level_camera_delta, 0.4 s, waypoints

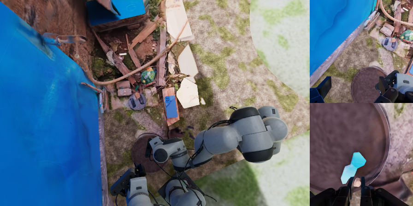R 53 1286 -142, 5 100 0, 21 -1 98, 17. L -124 928 -210, -30 88 36, 73 -3 69, 88. Camera 1429, 0 99 13, 100 0 0

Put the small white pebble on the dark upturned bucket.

R495504439500508505483
